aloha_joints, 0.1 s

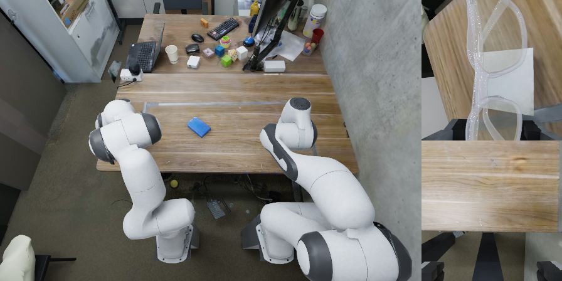R joints 0 -37 1 -159 -1 121 45, 329 -252 296, -2 -3 -100, 1 -100 3, 78. L joints 14 30 14 -120 13 132 -3, 442 527 67, -38 12 -92, 83 -39 -39, 42. Camera -122 47 1192, 46 2 -89, 0 -100 -2
[0.243, 0.531, 0.250, -2.087, 0.222, 2.300, -0.055, 0.53, -0.009, -0.648, 0.019, -2.777, -0.020, 2.108, 0.789, 1.00]

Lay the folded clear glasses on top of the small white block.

[0.239, 0.530, 0.252, -2.086, 0.223, 2.286, -0.061, 0.83, -0.009, -0.648, 0.019, -2.777, -0.020, 2.108, 0.789, 1.00]
